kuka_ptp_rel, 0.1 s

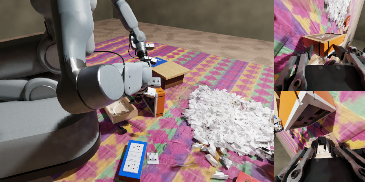R joints -61 50 -21 104 112 -20 36, 269 -14 108, 16 55 -82, -30 -77 -57, 28. L joints -13 -46 107 -75 -132 25 26, 394 130 140, 0 -71 -70, -1 -70 71, 64. Camera -5 -793 663, 28 81 -51, 95 -32 0

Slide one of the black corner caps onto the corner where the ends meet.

R: PTP_REL {A1 0.64, A2 -0.25, A3 -1.12, A4 -0.13, A5 -3.46, A6 -0.90, A7 -2.46}
R: GRIP(0.0)
L: GRIP(57.6)
